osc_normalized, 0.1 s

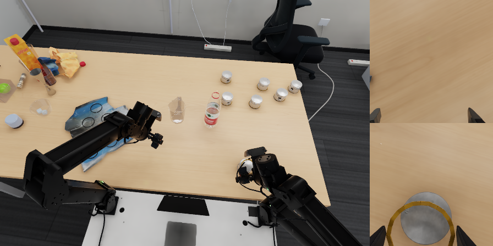R 159 -236 75, 61 19 -77, 29 -96 0, 58. L 263 167 93, 37 -20 -91, -46 -89 1, 72. Camera -158 1 867, 54 3 -84, 6 -100 1

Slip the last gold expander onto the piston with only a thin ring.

[0.000, 0.003, -0.013, 0.000, 0.000, 0.000, -0.03, 0.000, 0.000, 0.000, 0.000, 0.000, 0.000, -0.65]
